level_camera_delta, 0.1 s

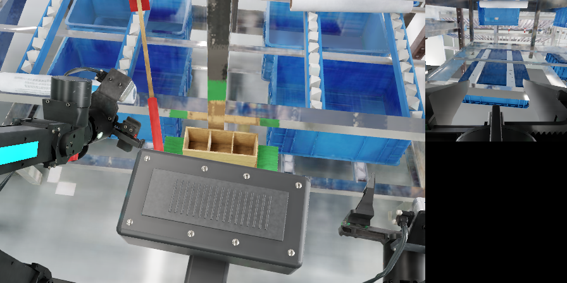R 274 582 193, 20 7 98, -98 4 20, 86. L -177 745 391, 29 78 56, -86 -3 50, 54. Camera 767, 0 91 42, 100 0 0

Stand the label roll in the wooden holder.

R500500500 L494492507498515518505
